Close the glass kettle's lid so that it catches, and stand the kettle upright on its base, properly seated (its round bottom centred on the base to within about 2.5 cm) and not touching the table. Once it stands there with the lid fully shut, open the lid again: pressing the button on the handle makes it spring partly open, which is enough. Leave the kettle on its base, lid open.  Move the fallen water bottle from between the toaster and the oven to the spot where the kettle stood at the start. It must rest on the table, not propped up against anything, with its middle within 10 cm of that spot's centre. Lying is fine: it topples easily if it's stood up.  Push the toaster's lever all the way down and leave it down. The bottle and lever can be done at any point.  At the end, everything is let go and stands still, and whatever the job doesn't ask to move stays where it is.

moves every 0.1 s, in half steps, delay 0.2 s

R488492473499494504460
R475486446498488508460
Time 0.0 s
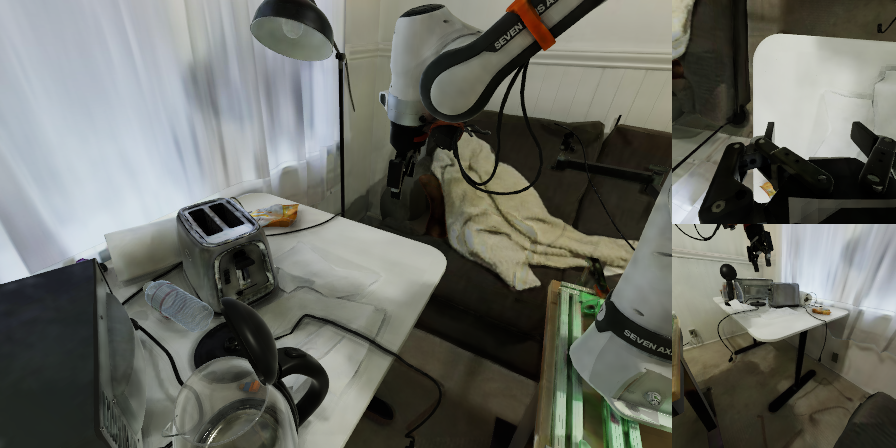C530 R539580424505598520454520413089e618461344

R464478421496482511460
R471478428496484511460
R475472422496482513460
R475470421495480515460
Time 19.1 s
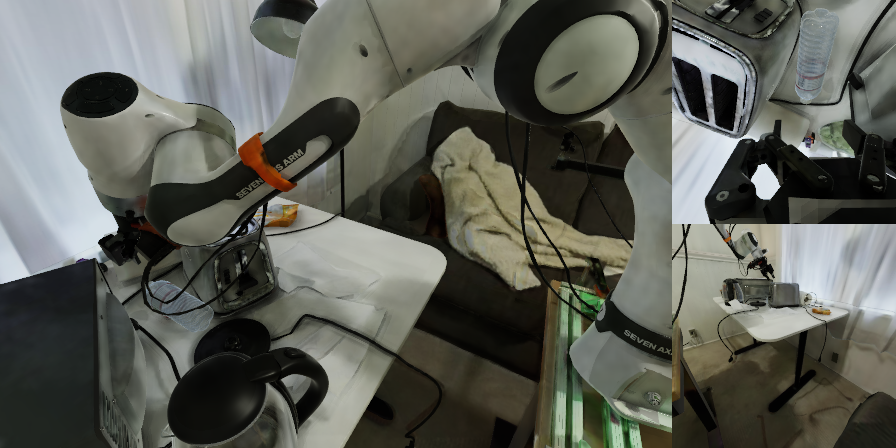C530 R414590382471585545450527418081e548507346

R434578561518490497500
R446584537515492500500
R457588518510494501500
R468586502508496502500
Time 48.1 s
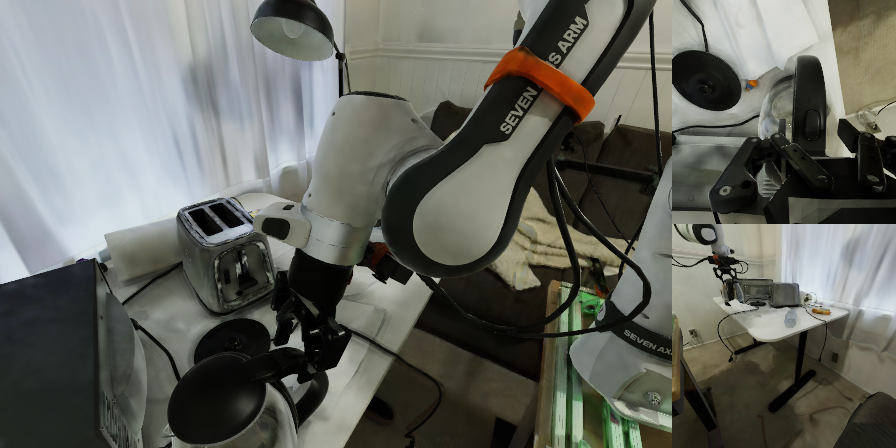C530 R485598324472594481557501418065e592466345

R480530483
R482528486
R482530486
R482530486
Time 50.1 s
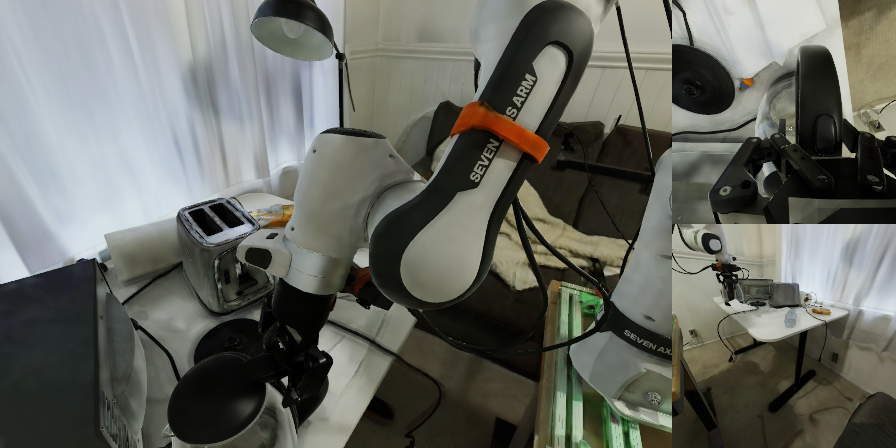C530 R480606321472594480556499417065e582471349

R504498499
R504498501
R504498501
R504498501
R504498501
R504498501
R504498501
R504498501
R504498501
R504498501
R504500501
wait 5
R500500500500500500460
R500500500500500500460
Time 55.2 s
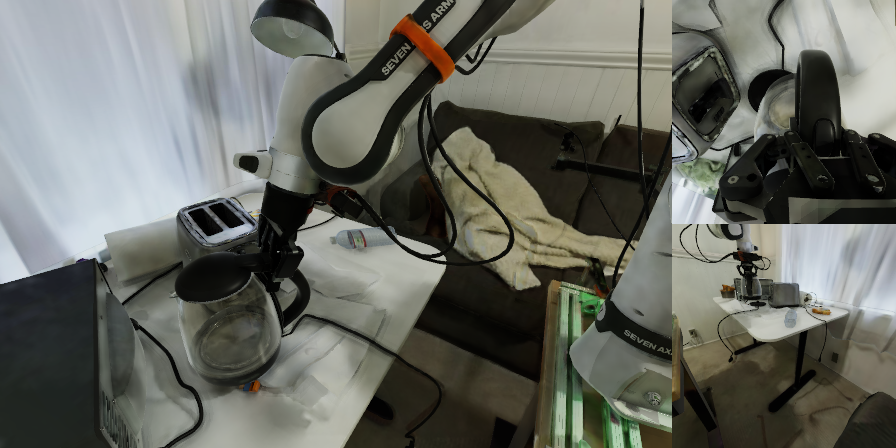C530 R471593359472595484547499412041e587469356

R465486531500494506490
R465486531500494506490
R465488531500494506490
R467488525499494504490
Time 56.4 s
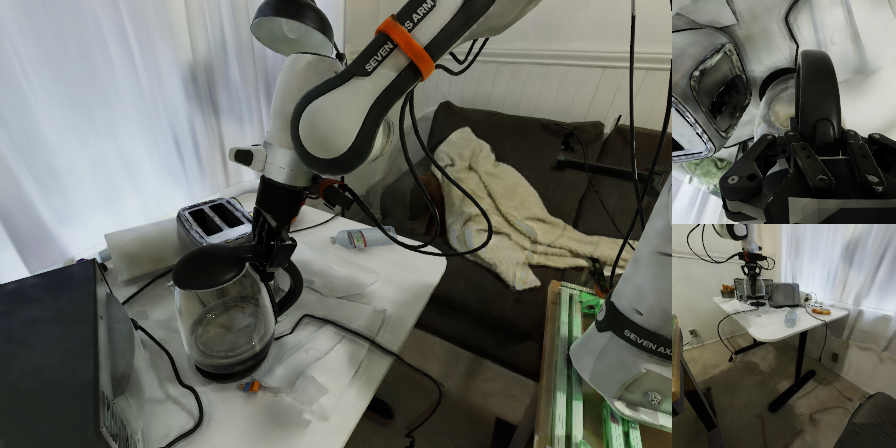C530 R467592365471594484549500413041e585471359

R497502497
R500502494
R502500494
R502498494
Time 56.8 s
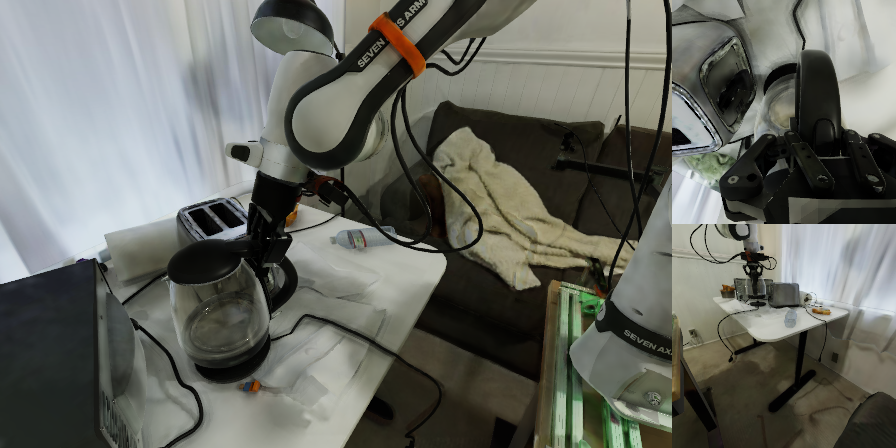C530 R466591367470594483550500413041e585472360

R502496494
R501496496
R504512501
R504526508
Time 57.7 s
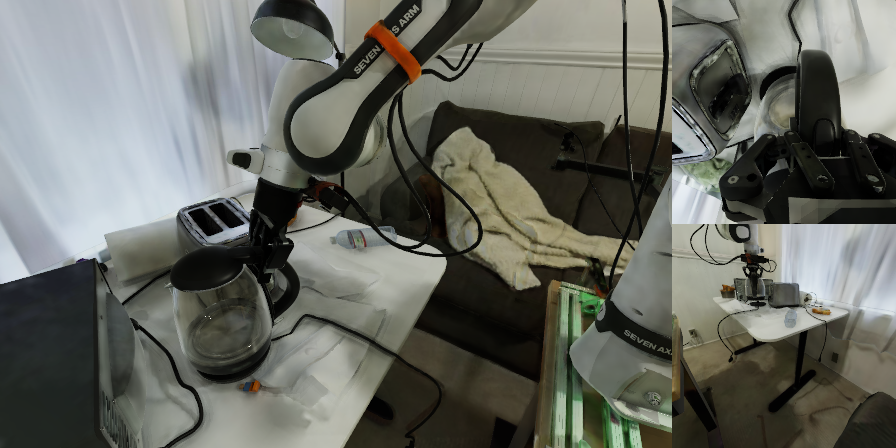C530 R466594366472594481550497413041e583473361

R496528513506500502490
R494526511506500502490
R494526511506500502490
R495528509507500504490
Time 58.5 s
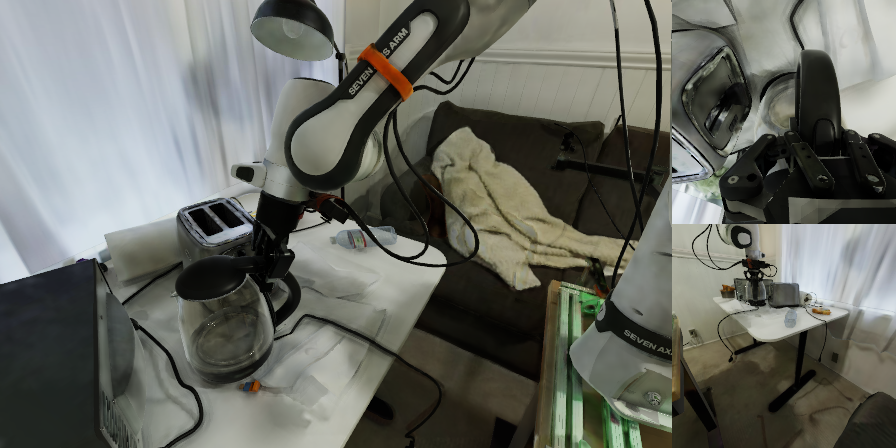C530 R466600367472594480549497413041e581475364

R498508508506500502490
R498508508506500502490
R498508508506500502490
R498508506
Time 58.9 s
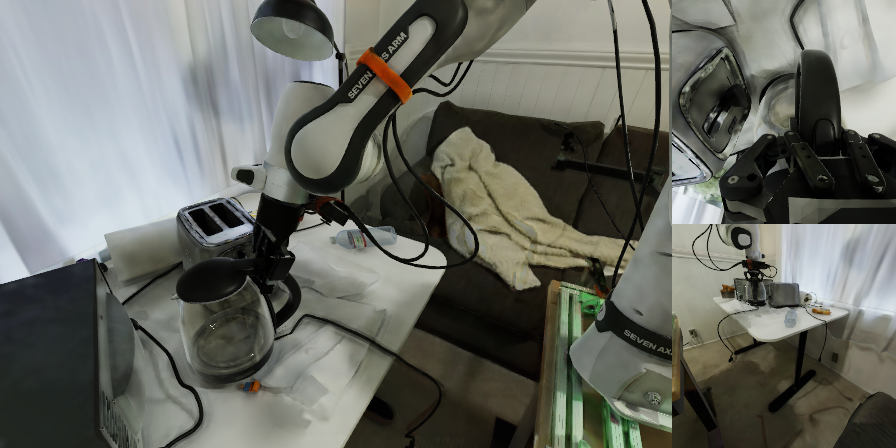C530 R466601367472594480550497413041e580475364

R499508502
R502506501
R504506499
R504506499
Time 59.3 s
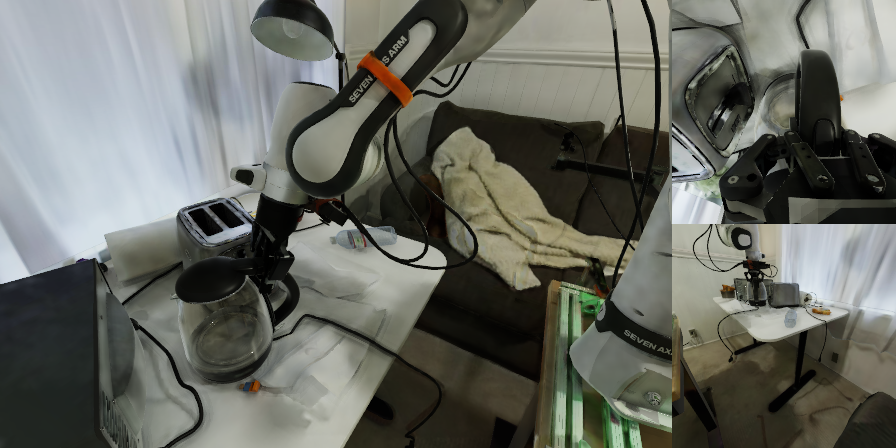C530 R466601368471594482550499414041e580476364

R504506499
R504506499
R504506499
R504506499
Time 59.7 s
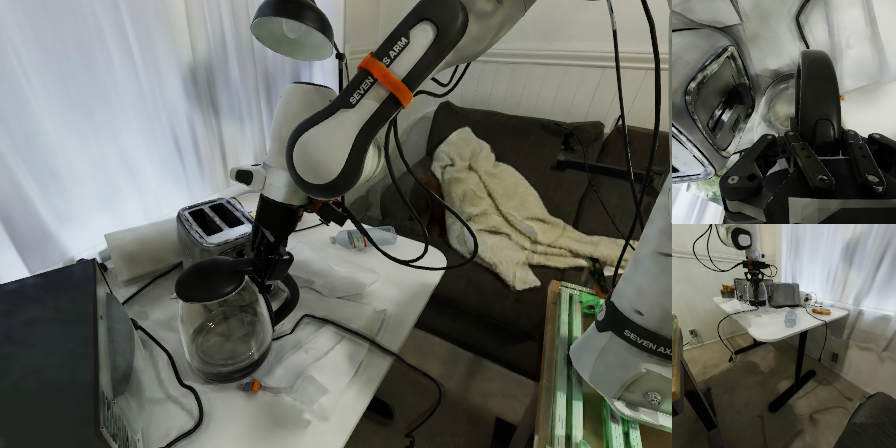C530 R466601368471594483550499413041e580476364

R504506499
R504506499
R504506499
R504506499
R504506499
R504506499500500500524
R506506500500500500524
R506506500500500500524
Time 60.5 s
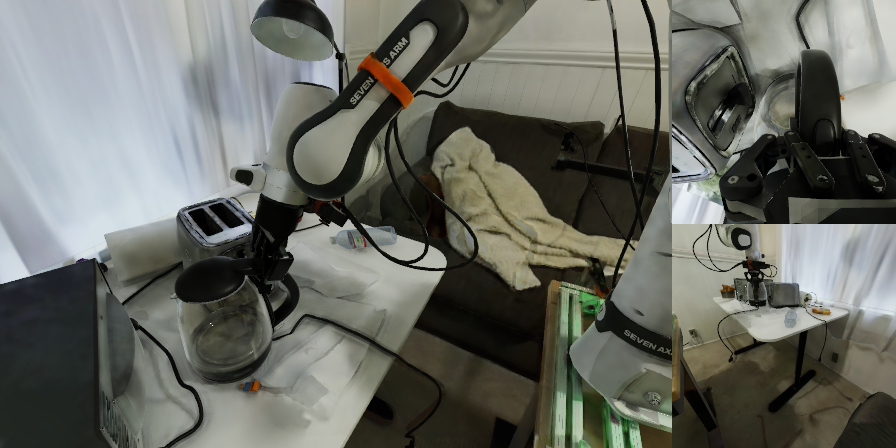C530 R465601368471594483549500413041e580476364

R506506500501498498517
R503500499499498497508
hold
hold
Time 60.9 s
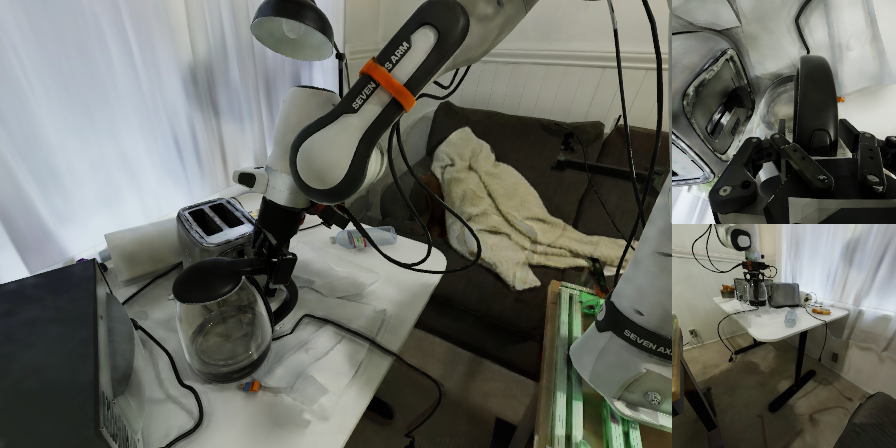C530 R466603368470594483549500413065e580476364

hold
hold
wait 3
R507476504501502498500
R516456509504504495500
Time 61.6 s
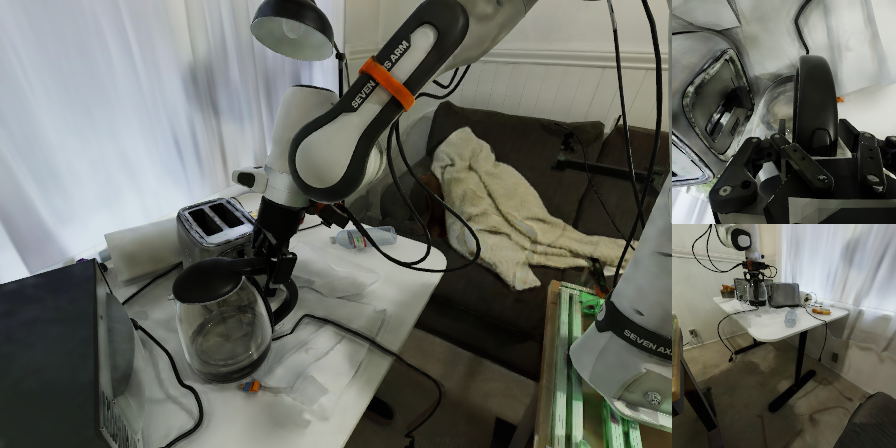C530 R466602368471594483549499413065e580475364

R527436515504504493500
R536420520507506492500
R545416525507508490500
R551420525507508490500
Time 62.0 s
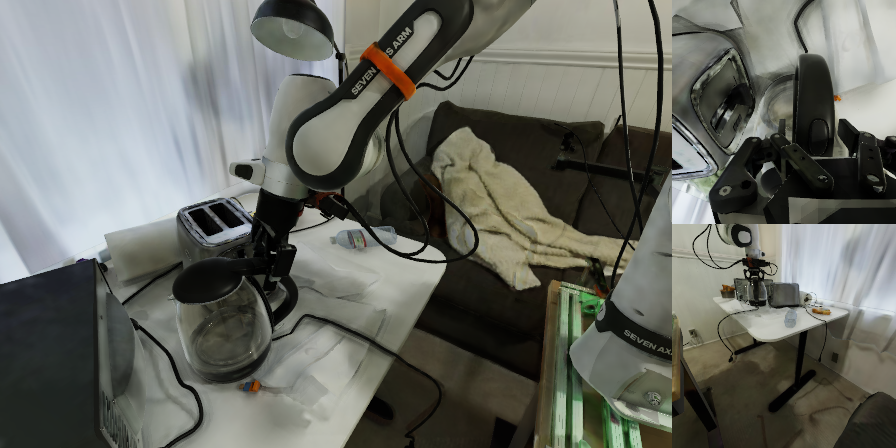C530 R467596369474595483550499413065e583473362

R557426527508506488500
R558430527508506488500
R548454522507506492500
R533474515506506496500
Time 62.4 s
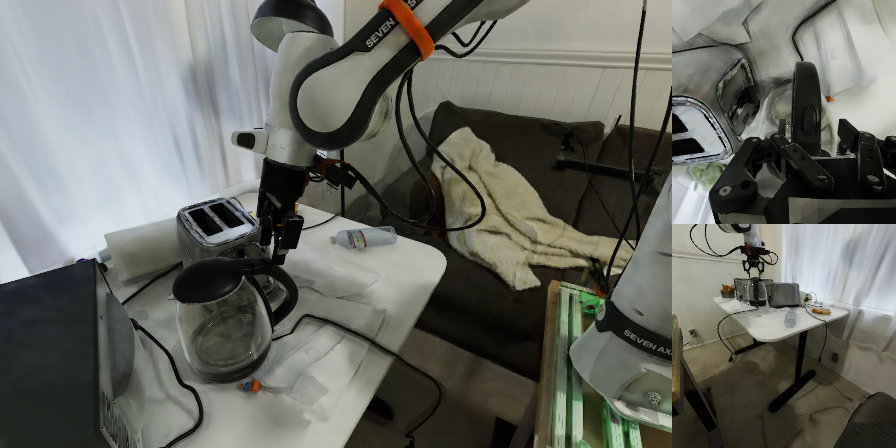C530 R472586372478596486549498413065e589469357

R523492507505504497500
R520504504
R518506504
R516504503
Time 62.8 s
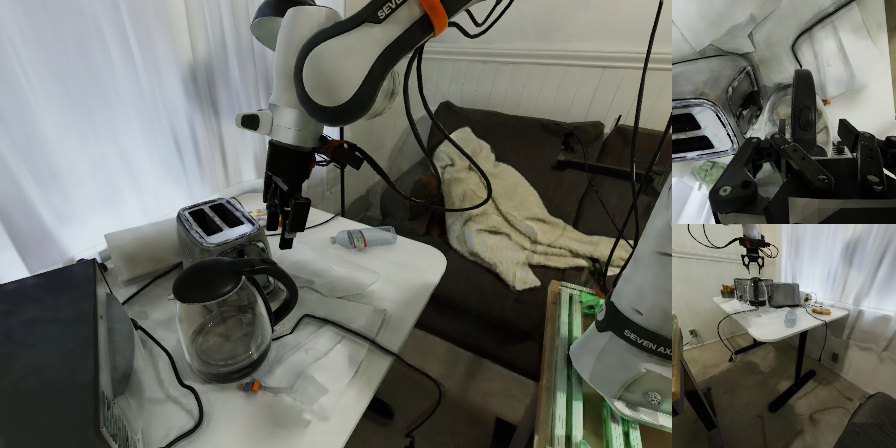C530 R475581374480597488549499413065e592467354

R513502504
R510498503
R504496501
hold
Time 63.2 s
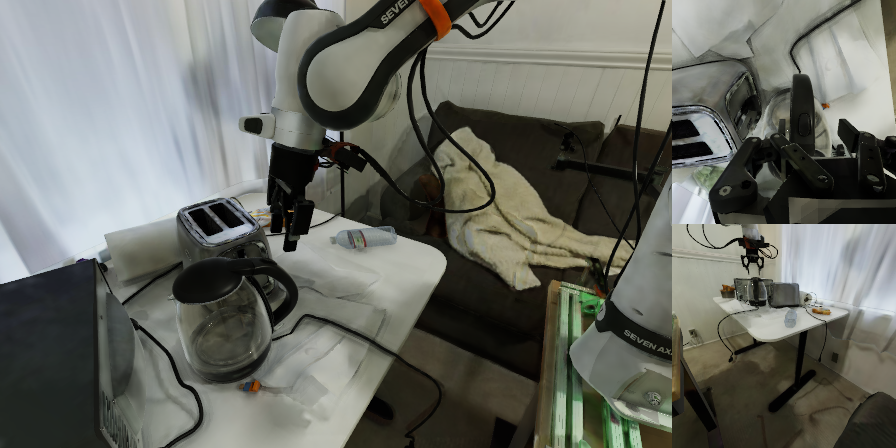C530 R477582374481598489547499412065e593467354

hold
R496500501
R496502501
R496502499
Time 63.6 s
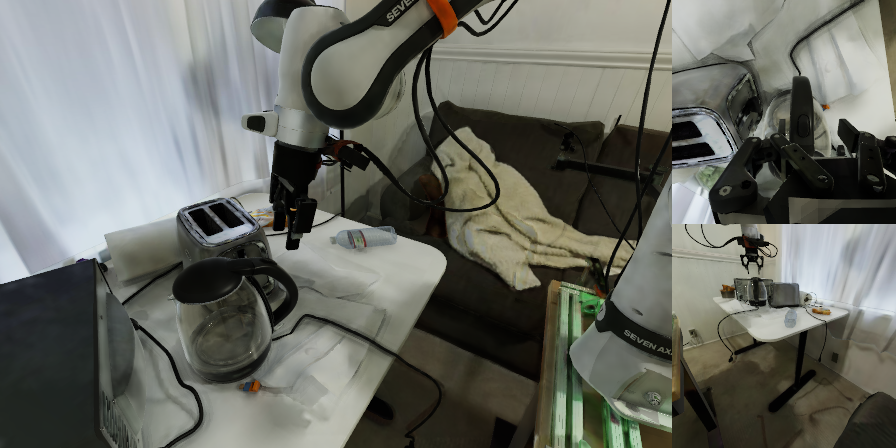C530 R478581374481598489547500412065e594466353

R496502499
R496502499
R496502499
R496502499
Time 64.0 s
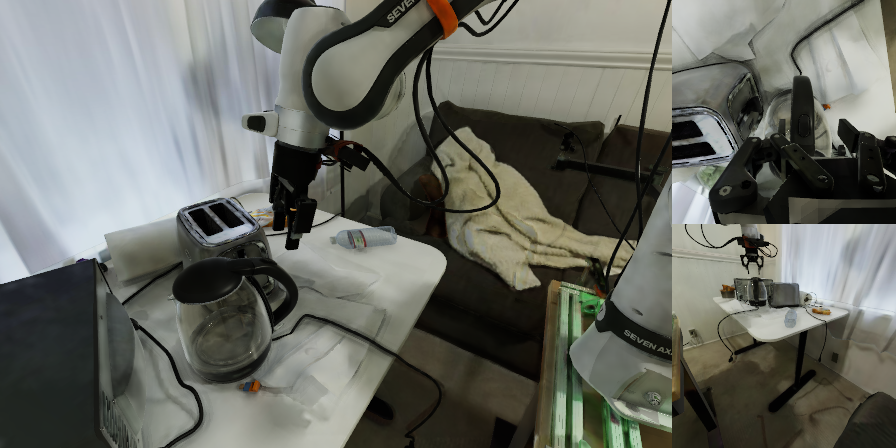C530 R477581374480598490547500412065e594466353

R496502499
R496502499
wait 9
R490504497500502500460
R485508493500502500460
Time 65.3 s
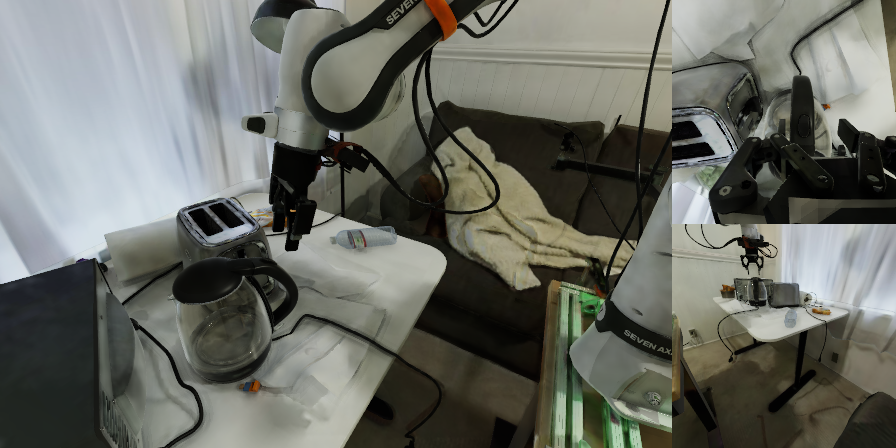C530 R477582374480598489547500412065e593466354

R482516490498504499460
R479520487498504499460
R479524487498502499460
R480526489500502500469
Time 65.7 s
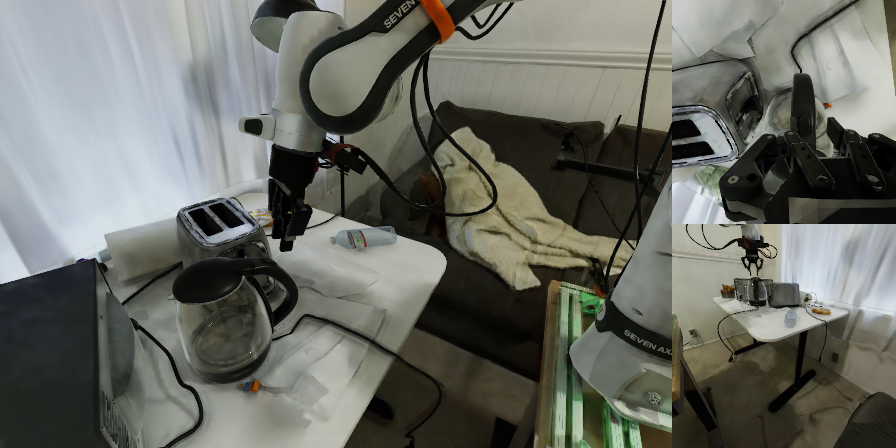C530 R476583373480597490546500411036e592467354

R481528488500502500479
R483528488500502500489
R482528486
R483526486
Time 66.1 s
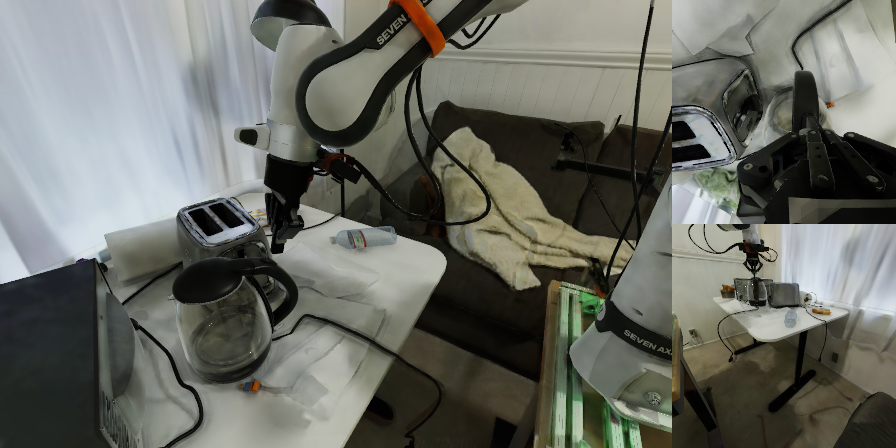C530 R474586373480597489546500411000e590469357

R483526488
R483528488
R487522489
R489524488
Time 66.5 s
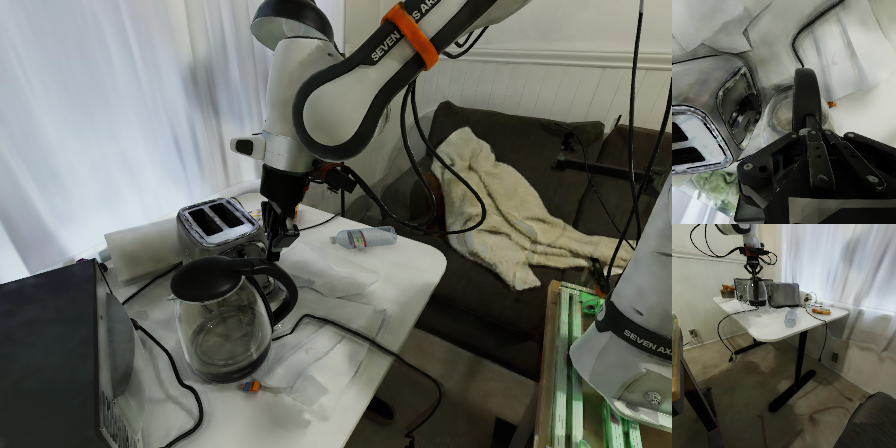C530 R472589372480597490546500411000e587470358

R502500494
R515476499
R530456512
R543436524
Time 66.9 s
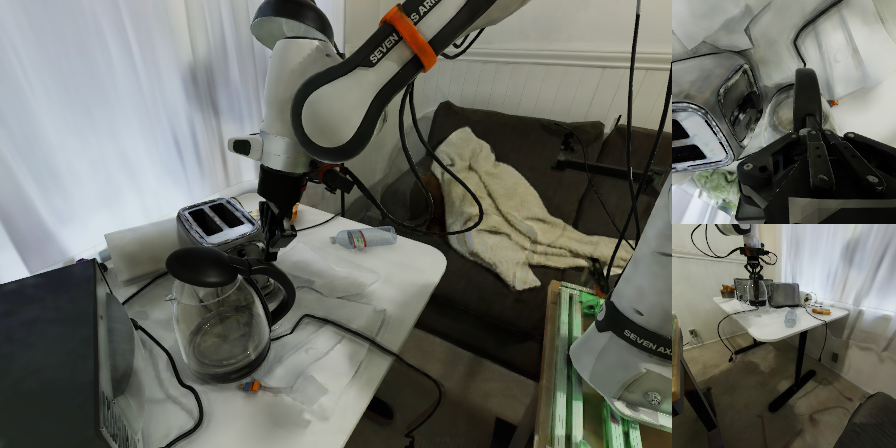C530 R471589372479597490546501411000e587470358

R559448546499504496500
R568468564499504496500
R575492573500506494500
R577510575498506493500
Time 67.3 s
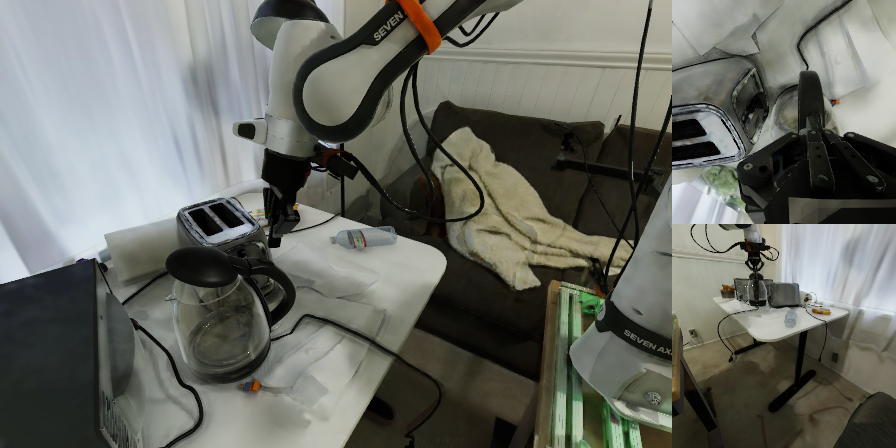C530 R474583378479597491543501410000e590468357

R577516573498506493500
R573516572497504495500
R557506546
R555504545499502497500
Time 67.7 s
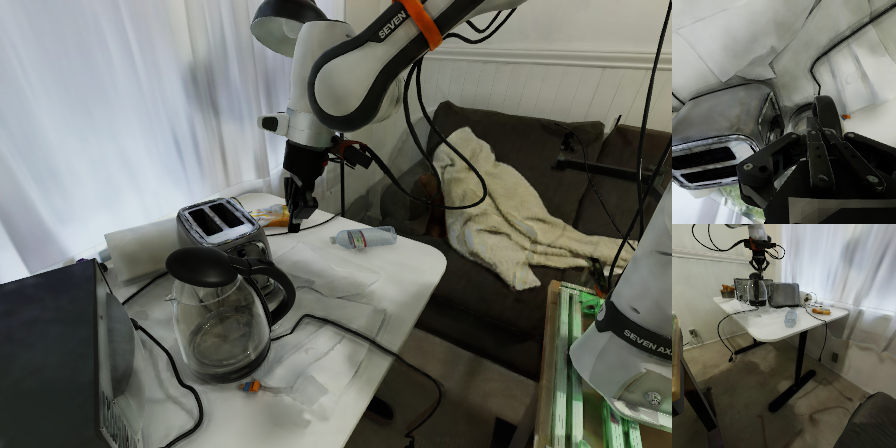C530 R481585390481598492539501408000e593468358

R556506547499504497500
R563508558499504497500
R553506544
R554506549499504497500
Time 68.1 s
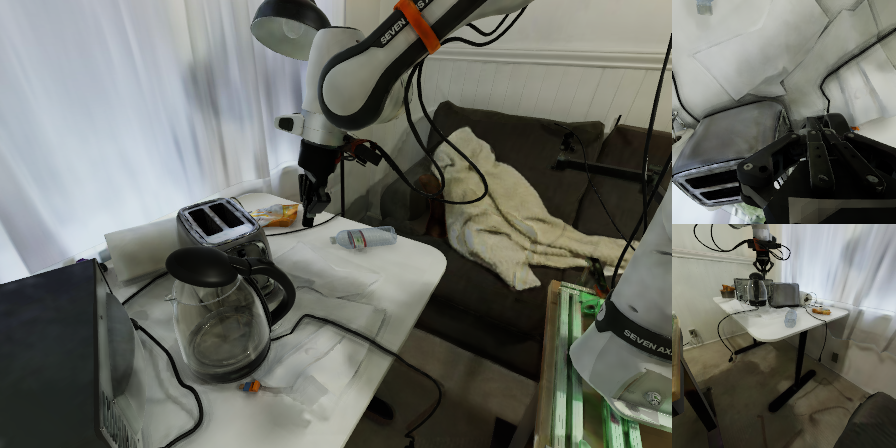C530 R487587399482598493536500407000e594468360

R553508551
R558512561499504497500
R549508545
R547512549496504499500
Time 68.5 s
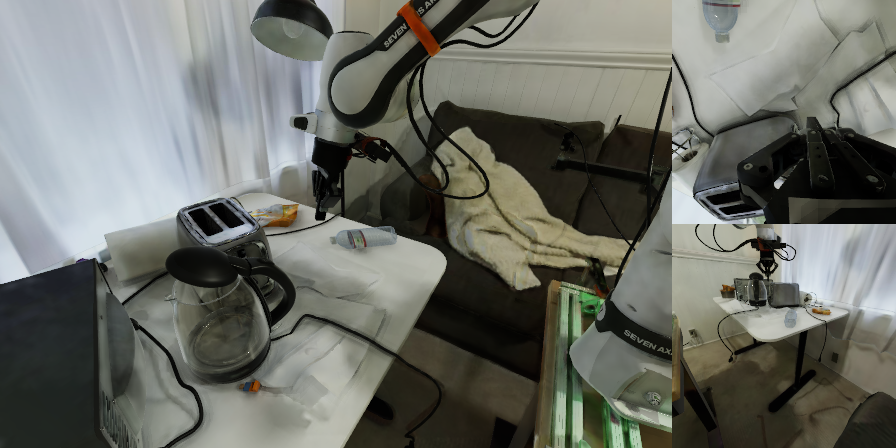C530 R493589409483598495533501406000e595468361

R548514553496504499500
R551518563496504499500
R540514546
R538516550496502499500
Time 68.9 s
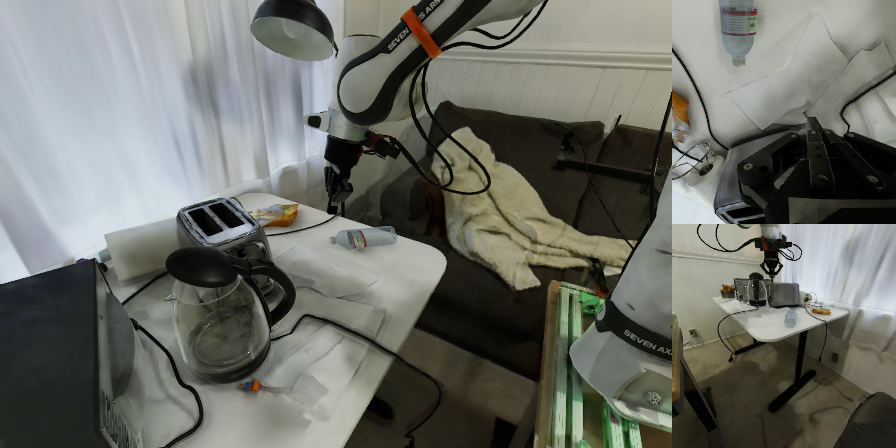C530 R499591418484599496530501405000e596468363

R537516554498504499500
R541516568498504499500
R532512552
R532514558498502499500
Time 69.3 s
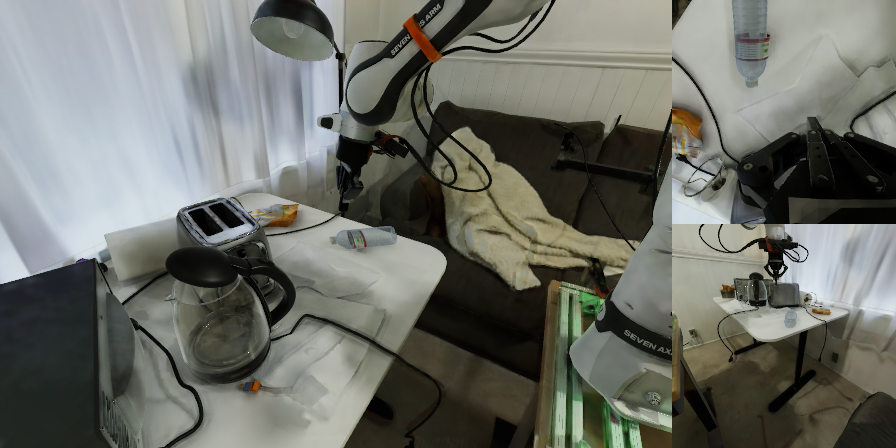C530 R506593427485599496527500404000e596469366

R534514564498502499500
R537516569498504499500
R530514558
R528512551
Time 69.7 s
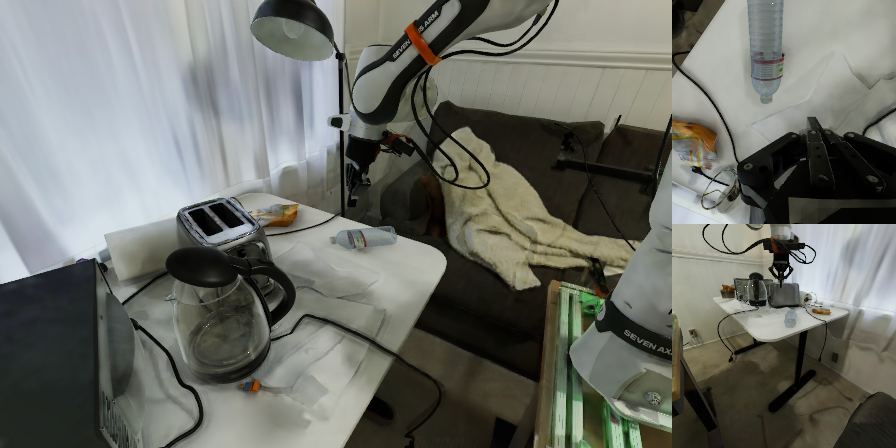C530 R511595436485599497523500403000e596470370

R522510543499500497500
R519508538
R519508533
R519506527
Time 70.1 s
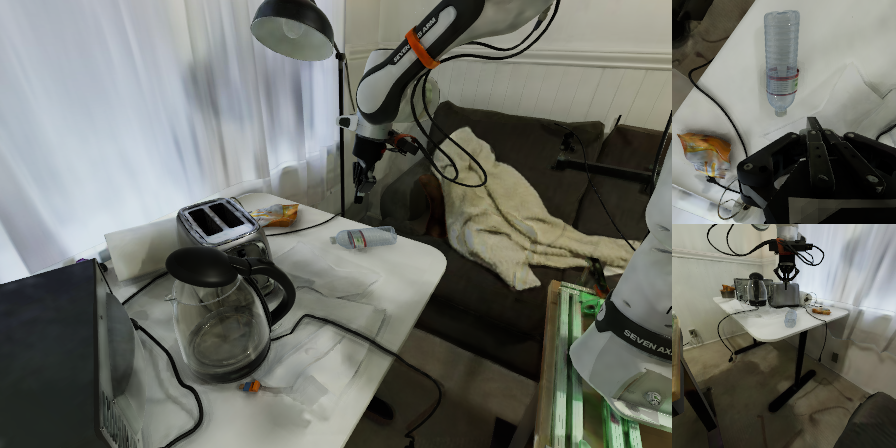C530 R516597445485599497520500402000e596471373

R518506523499498497500
R517504520
R515504518
R515502518
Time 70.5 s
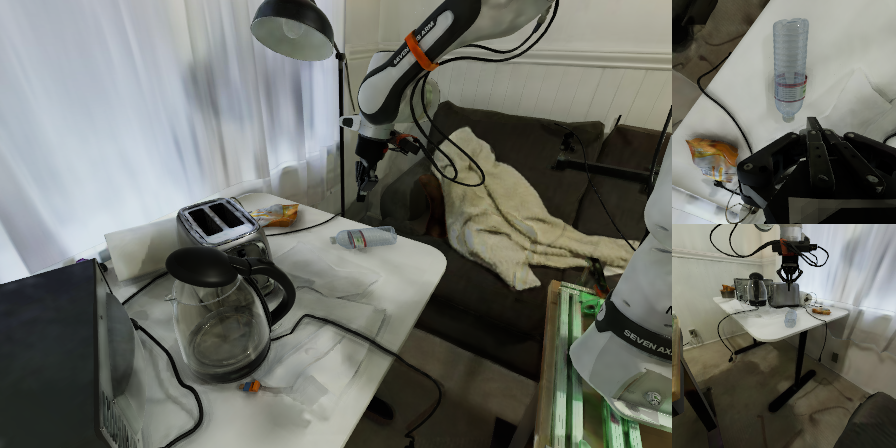C530 R517598448485599497519500402000e596472375

R515502518
R514502515
R512502508
R510500503
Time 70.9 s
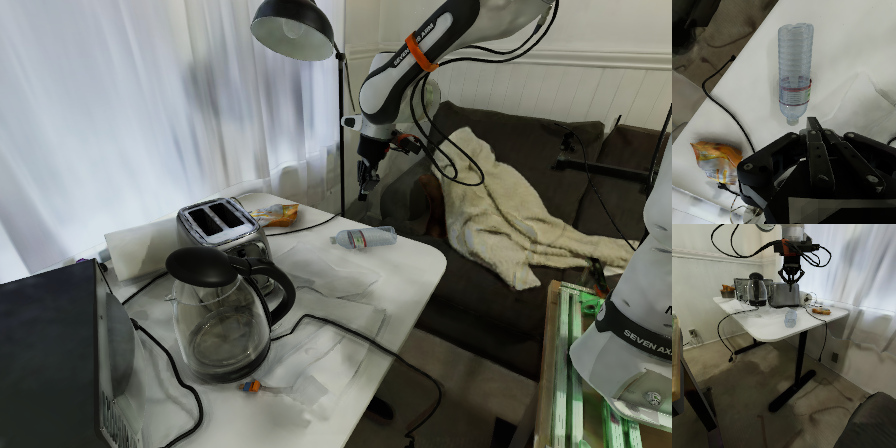C530 R519599451485599498518500402000e596473376

R506500500
R506498500
R506498500
R506500500
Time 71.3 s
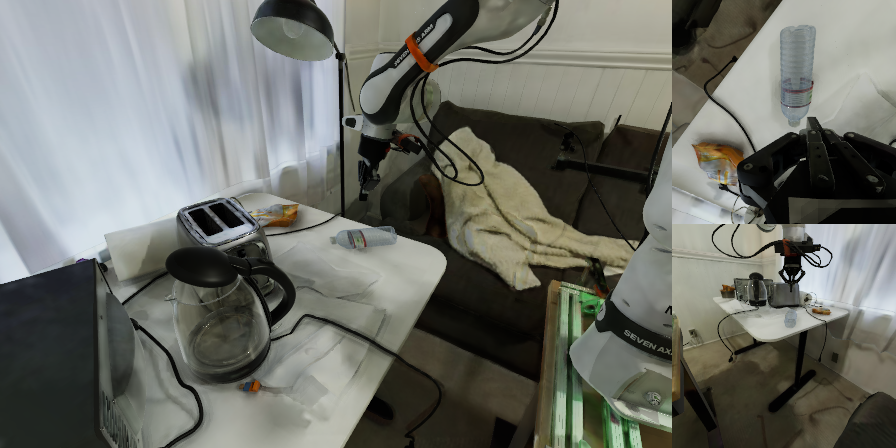C530 R519599451485599498518500402000e596473377

R504500499
hold
R497500497
R495500496
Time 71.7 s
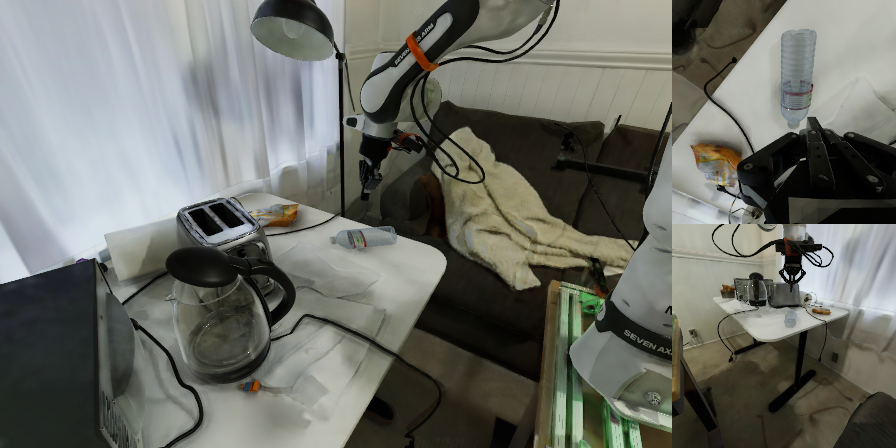C530 R520599452486599497520500402000e596473377

R497500497
hold
hold
hold
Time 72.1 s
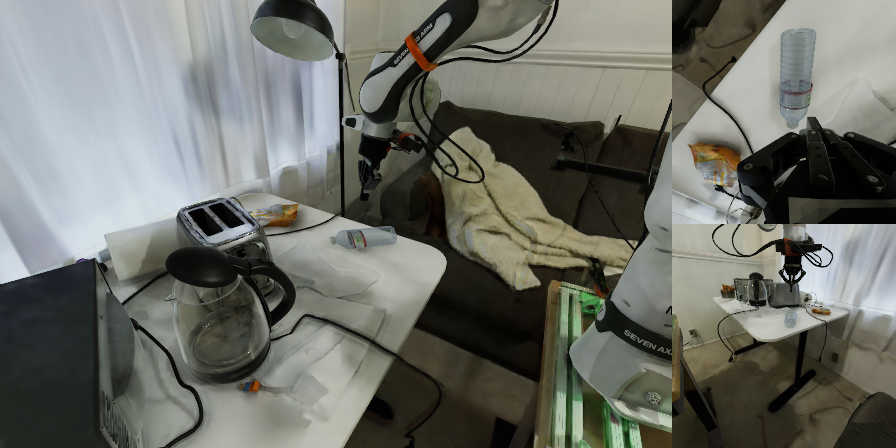C530 R520599451487599497521500402000e595473377

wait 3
R504520501500504500540
R507538504500504500540
R510556507500504500540
R511566512502504501540
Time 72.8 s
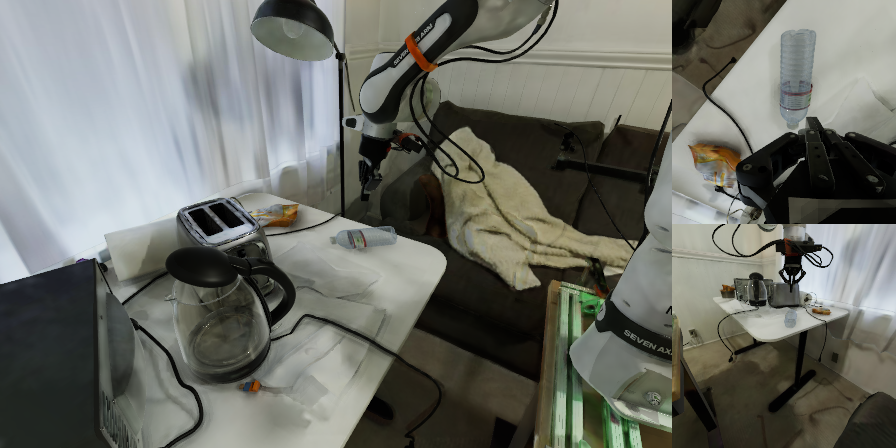C530 R520600452487599496521499402007e595474377

R510572514503504503540
R512572514503504503540
R510574514503502503540
R509574511503502503534
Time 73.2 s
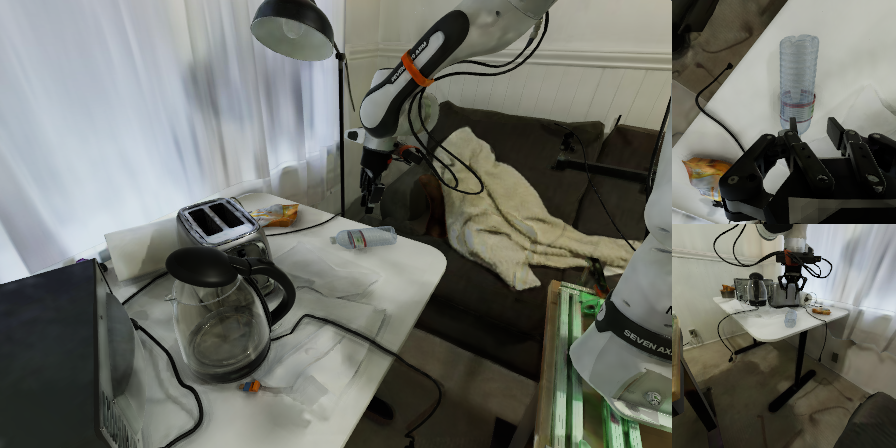C530 R522609453488599496519498402047e593477381

R503576509503500503524
R498572506503500503514
R496558507
R493550508
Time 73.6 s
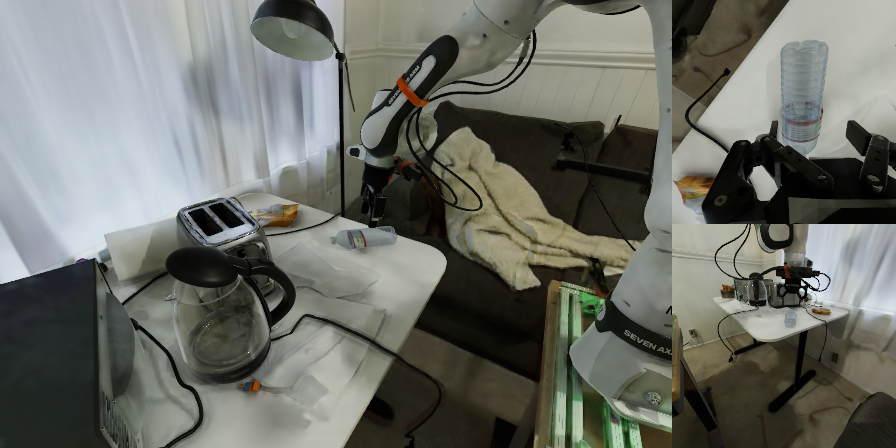C530 R524620453488599495517498402084e590481386

R493540510
R491534510
R493528508
R493522508
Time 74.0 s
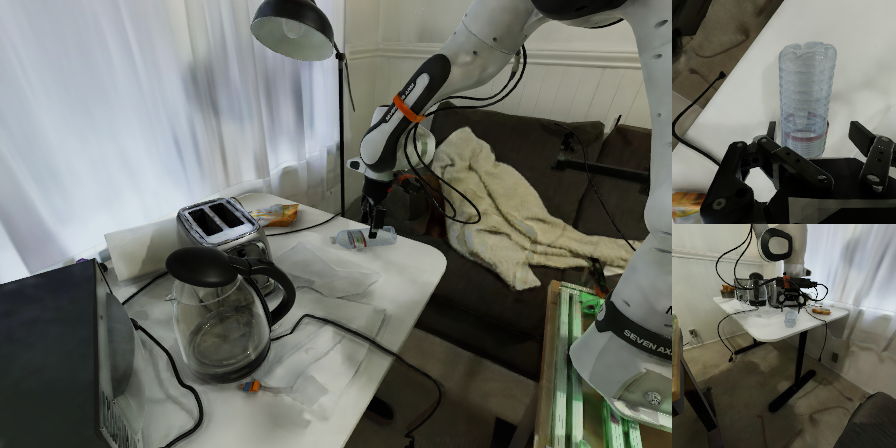C530 R524628453488599495517497401086e588485390

R493520508
R493520508
R493520508
R493520508
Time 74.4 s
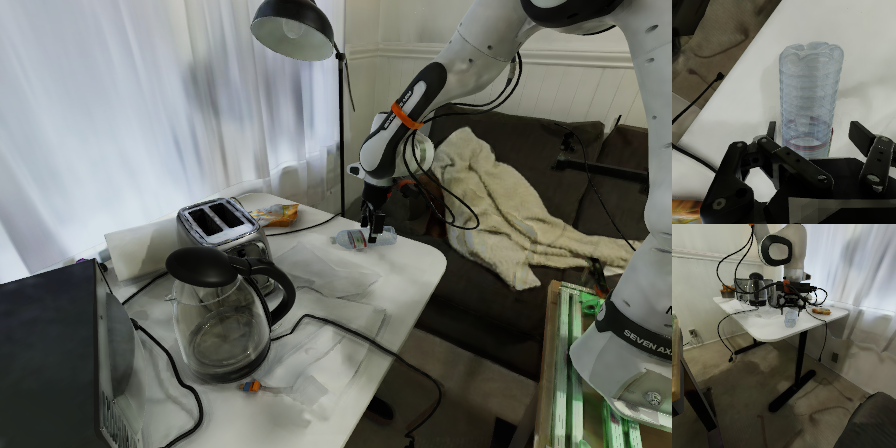C530 R524631453488599495517497401086e587487392

R493514508
R493508508506498502500
R494504506506498502500
R494500506506498502500
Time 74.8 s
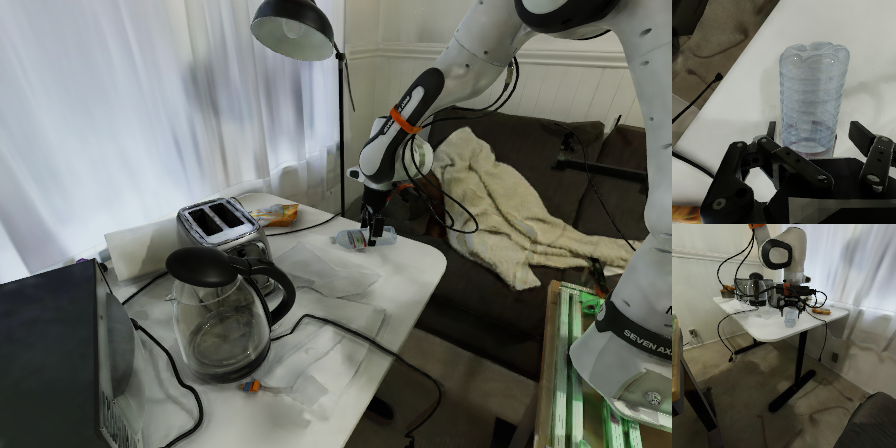C530 R524634453487599495516497401086e586489393

R496500507
R496500507
R499502504
hold
